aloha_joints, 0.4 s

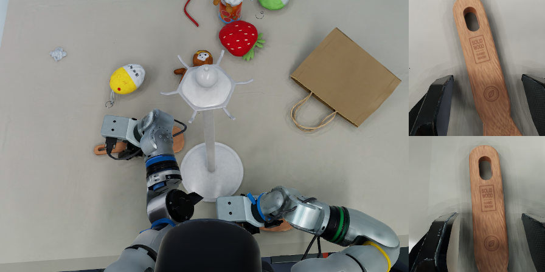R joints -38 -53 48 -43 28 59 41, 160 -37 16, -2 60 -80, 100 2 -1, 50. L joints -65 -5 50 38 -12 19 82, 364 194 12, 9 58 -81, 99 -16 -1, 53. Camera -5 12 869, 40 -2 -91, -8 -100 -2
[-1.140, -0.096, 0.879, 0.672, -0.209, 0.332, 1.429, 0.64, -0.667, -0.930, 0.834, -0.757, 0.495, 1.026, 0.710, 0.61]

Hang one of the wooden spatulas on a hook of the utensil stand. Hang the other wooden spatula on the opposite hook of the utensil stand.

[-1.148, -0.096, 0.900, 0.685, -0.182, 0.319, 1.417, 0.64, -0.664, -0.931, 0.840, -0.753, 0.488, 1.019, 0.710, 0.61]
